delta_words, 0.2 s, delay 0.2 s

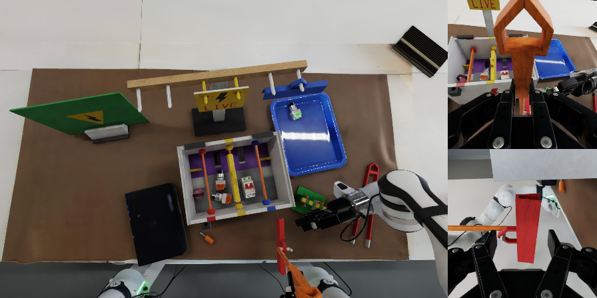R 268 695 -151, -93 6 -36, 7 100 0, 65. L 170 486 -219, 3 58 81, 100 -8 2, 20. Camera 866, 2 99 15, 100 -2 0

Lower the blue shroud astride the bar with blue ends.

R right 11 up 32 away 32 cw 10 open 10 L left 32 up 35 near 13 tipaway 0 close 20
